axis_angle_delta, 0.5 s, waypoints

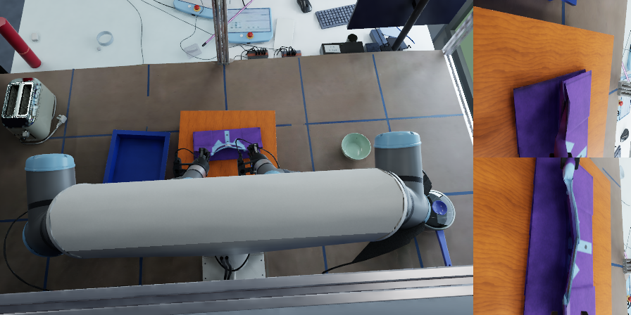R 402 -101 161, 70 21 -68, 69 3 72, 26. L 399 84 159, 70 -22 -68, 69 -4 72, 12. Camera -192 -11 1624, 36 -2 -93, -7 -100 -1

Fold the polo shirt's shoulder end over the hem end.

right position: -3.1 -6.0 6.5; rotation: -0.27 0.93 -0.24 20.2; gripper: 3.2
left position: -2.9 6.2 6.5; rotation: 0.31 0.93 0.19 20.2; gripper: 3.2
